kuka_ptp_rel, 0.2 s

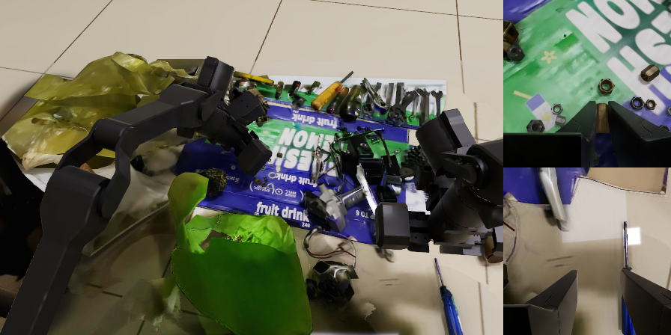R joints 15 75 53 -55 5 19, 248 -259 105, 23 -2 -97, -8 -100 0, 29. L joints -23 150 125 -31 22 28, 549 7 18, 34 -55 -77, -85 -53 0, 7. Camera -140 -9 699, 68 2 -73, 1 -100 -2

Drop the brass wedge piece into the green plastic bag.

R: GRIP(28.9)
L: PTP_REL {A1 0.01, A2 -0.07, A3 0.19, A4 -0.08, A5 0.03, A6 0.00}
L: GRIP(0.0)
